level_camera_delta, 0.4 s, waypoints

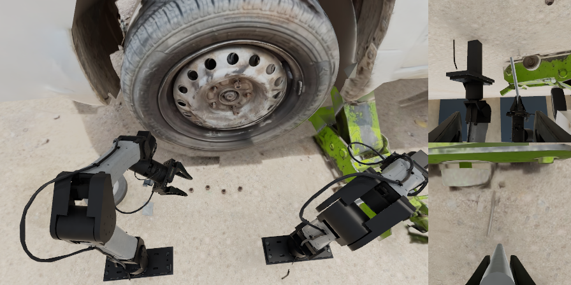R 478 763 262, 16 99 6, 21 2 -98, 15. L -107 734 297, 76 62 -18, 24 -2 97, 55. Camera 993, -2 85 53, 100 2 0

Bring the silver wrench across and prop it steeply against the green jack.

R573506502498498496485 L494506500498500504501
